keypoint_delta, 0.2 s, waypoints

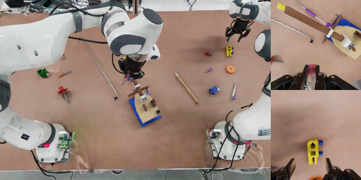R 683 947 714, 9 96 -28, 98 -14 -16, 63. L -44 709 325, -27 95 -13, 82 16 -55, 15. Camera 1042, -1 94 34, 100 1 0

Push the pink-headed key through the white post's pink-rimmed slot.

R500500500504499500495500501 L546502496485496507511501493
